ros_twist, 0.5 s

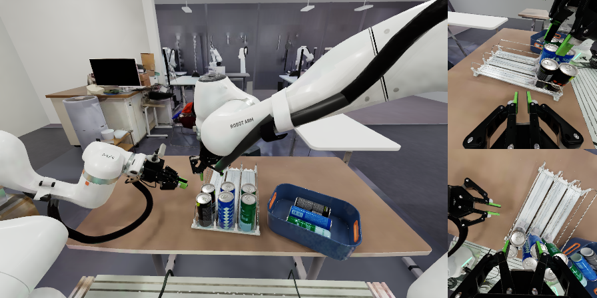R 376 70 179, 21 7 -97, 33 -94 1, 66. L 429 190 97, 15 -84 -52, -98 -21 5, 20. Camera -155 7 569, 88 3 -47, 3 -100 -1

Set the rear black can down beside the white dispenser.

right_twist: {linear: {x: -0.008, y: 0.031, z: -0.001}, angular: {x: 0.00, y: 0.03, z: -0.03}}
right_gripper: {position: 0.067}
left_twist: {linear: {x: -0.016, y: -0.015, z: -0.002}, angular: {x: -0.23, y: -0.06, z: -0.32}}
left_gripper: {position: 0.020}
